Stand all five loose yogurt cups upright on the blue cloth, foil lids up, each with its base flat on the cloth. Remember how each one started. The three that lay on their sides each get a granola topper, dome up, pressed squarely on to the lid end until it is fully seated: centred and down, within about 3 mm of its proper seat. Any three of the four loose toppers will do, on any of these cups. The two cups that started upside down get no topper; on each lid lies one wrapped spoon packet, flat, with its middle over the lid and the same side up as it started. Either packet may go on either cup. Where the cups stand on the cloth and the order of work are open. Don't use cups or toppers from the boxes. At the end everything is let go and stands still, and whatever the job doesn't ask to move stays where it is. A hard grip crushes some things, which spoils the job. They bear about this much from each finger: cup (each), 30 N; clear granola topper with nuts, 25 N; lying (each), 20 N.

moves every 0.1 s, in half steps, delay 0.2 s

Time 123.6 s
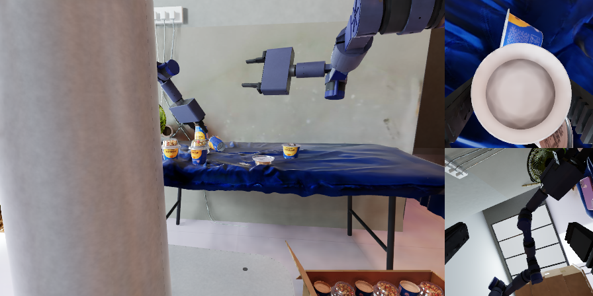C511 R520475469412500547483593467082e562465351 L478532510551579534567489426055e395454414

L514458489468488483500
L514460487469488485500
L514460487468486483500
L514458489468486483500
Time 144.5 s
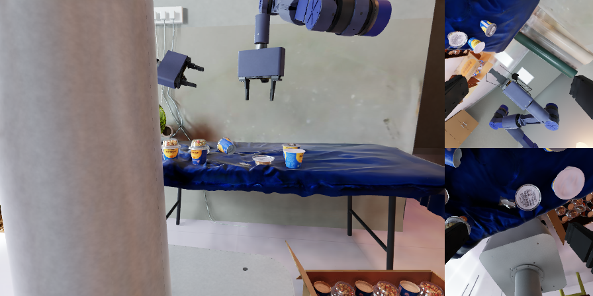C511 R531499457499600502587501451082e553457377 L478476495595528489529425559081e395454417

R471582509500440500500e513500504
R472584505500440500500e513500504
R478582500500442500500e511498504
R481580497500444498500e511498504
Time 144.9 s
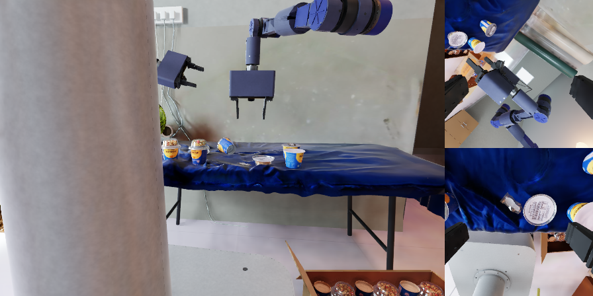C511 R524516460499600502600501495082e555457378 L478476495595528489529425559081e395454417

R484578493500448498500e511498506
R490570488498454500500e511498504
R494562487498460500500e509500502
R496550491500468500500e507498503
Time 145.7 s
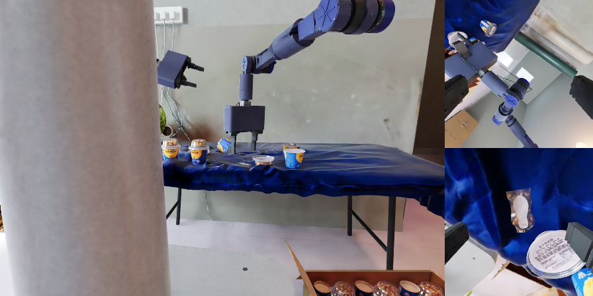C511 R519543456499600501583500555082e559456379 L478476495595528489529425559081e395454417

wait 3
R500504500498500498495
R500508500495500497495
R500506502497500496491
R500506502498500498491
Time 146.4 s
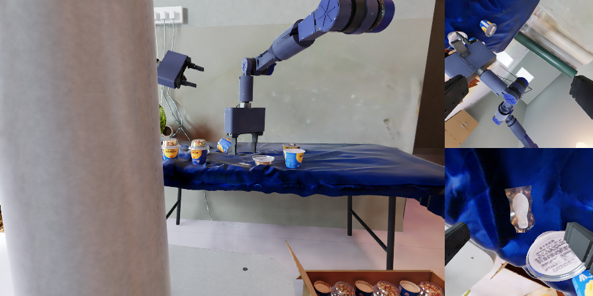C511 R520544456500600499583500556079e559456380 L478476495595528489529425559081e395454417

R500508500496500499491
R500508500495500497491
R500506502497498496491
R500506502498500498491
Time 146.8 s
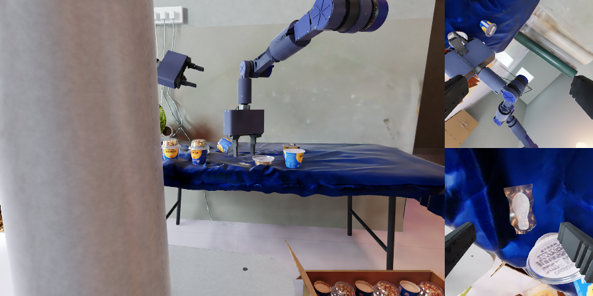C511 R520546456502600497583500556068e557455382 L478476495595528489529425559081e395454417

R498508502496500499491
R500508502495500497491
R500506502497500496491
R500506500498500498491
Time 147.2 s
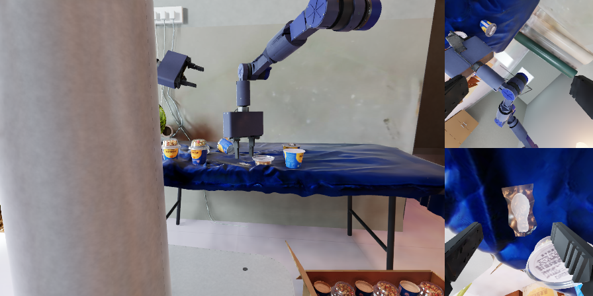C511 R520547456504600494583500556056e556453385 L478476495595528489529425559081e395454417

R498506500498500498493
R500508500495500497500
R500508500
R500506502498500498500
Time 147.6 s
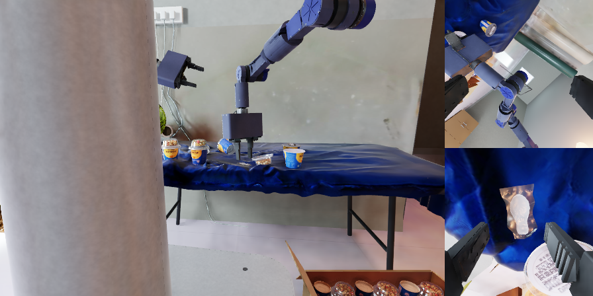C511 R520549456506599491582500557046e554451388 L478476495595528489529425559081e395454417

R500506502495500497500
R500506502
R498506502498500498500
R500508500497500496500
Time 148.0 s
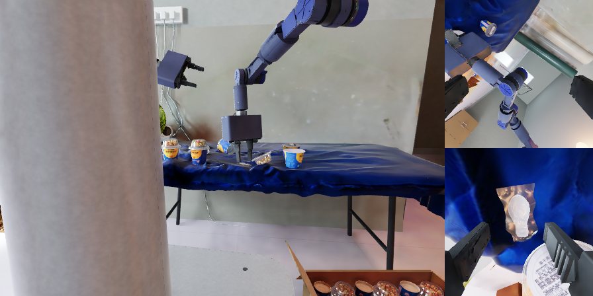C511 R520550456507599489582500557045e552449391 L478476495595528489529425559081e395454417

R500506502495500497500
R498506502
R498506502
R500508500
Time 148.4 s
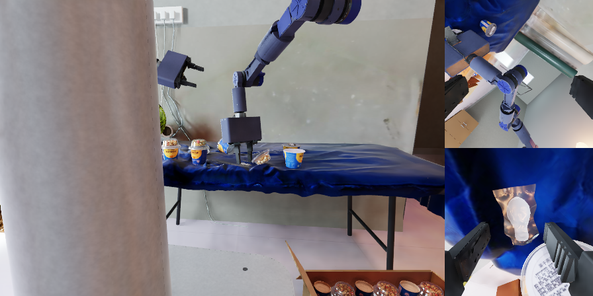C511 R520552457509599486583500556045e550446394 L478476495595528489529425559081e395454417

R500506500
R500504500
R500504500
R500504500
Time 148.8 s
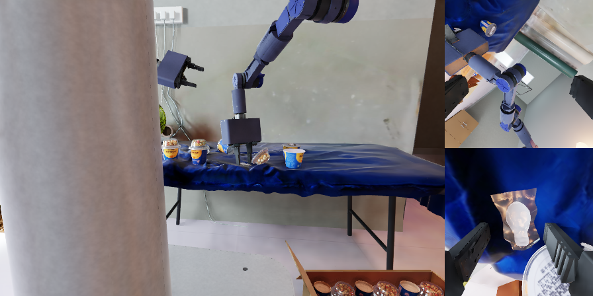C511 R520553457509599486583500556045e549445396 L478476495595528489529425559081e395454417

R500504500
hold
R500500500
hold
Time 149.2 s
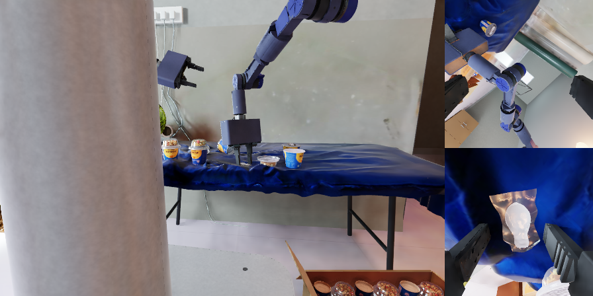C511 R520554457509599486583500556045e549445396 L478476495595528489529425559081e395454417

hold
hold
hold
R500502498500500500495
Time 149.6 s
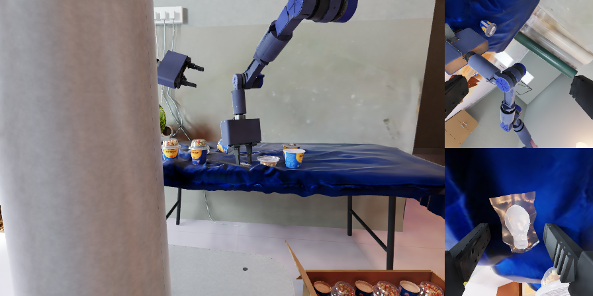C511 R520554457509599486583500556045e549445396 L478476495595528489529425559081e395454417

R500504500500500500495
R500502500500500500491
R500500500500500500491
R500500500500500500491
R500500500500500500491
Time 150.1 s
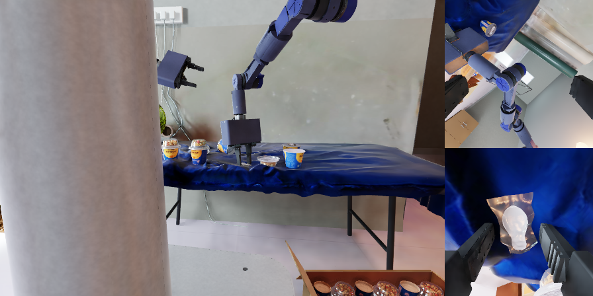C511 R520554457510599486583500556036e549445397 L478476495595528489529425559081e395454417

R500502500500500500491
R500500500500500500491
R500500500500500500491
R500500498500500500491
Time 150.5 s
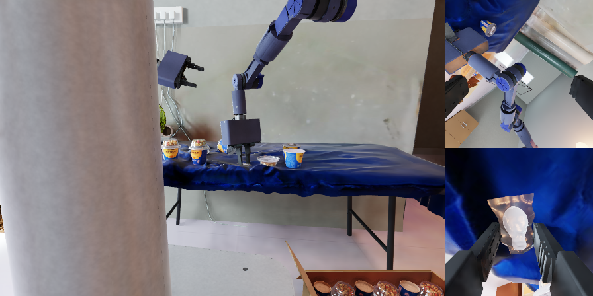C511 R520554457510599486582500557026e549445397 L478476495595528489529425559081e395454417

R500500500500500500495
R500500500500500500495
R500500500500500500495
R500500500500500500506
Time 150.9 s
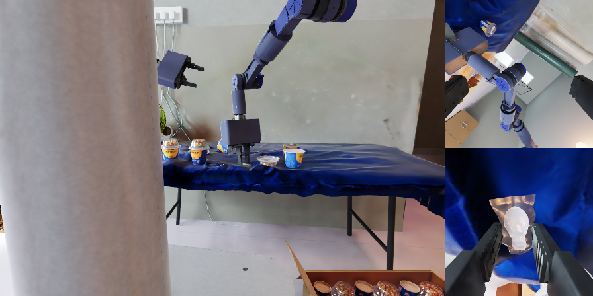C511 R520554457509599487582500557024e549445396 L478476495595528489529425559081e395454417

R492486499
R485472497
R466438494
R450410491
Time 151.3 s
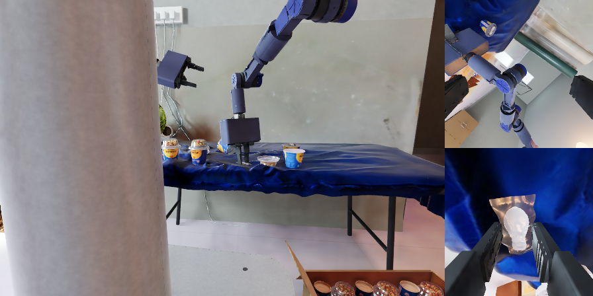C511 R519552457510599486582500557024e549446395 L478476495595528489529425559081e395454417

R492404491500518500500
R541406490500534500500
R537448493500522500500
R508490499
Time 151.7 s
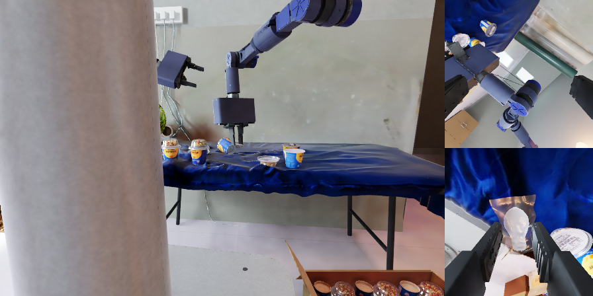C511 R515534455508599485587500549024e550449390 L478476495595528489529425559081e395454417

hold
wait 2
R551512492498512500500e530512486
R664532476496542503500e599536451
R749530460500560500500e648542422
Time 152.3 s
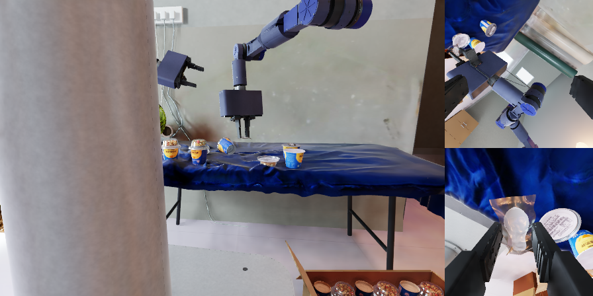C511 R520530455506599485591501542024e556452387 L478476495595528489529425559081e395454417

R719514461501548496500e627528430
R598502482501518496500e557508469
R521502494
hold
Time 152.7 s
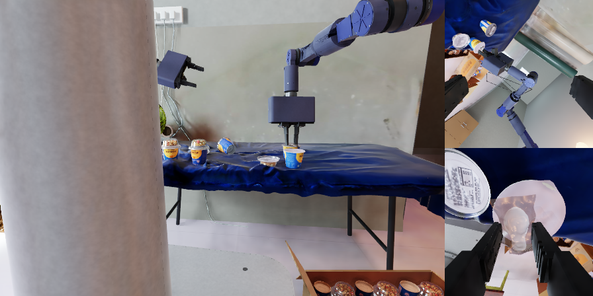C511 R560535448501598483599500511024e576458375 L478476495595528489529425559081e395454417

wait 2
R500502502
R500506502
R502508502
R503508504
R501506504
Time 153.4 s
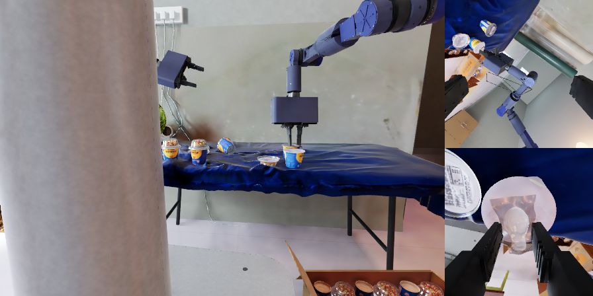C511 R561535448502599483599500510024e578458375 L478476495595528489529425559081e395454417

R500506502
R500508500
R500508500
R500506500
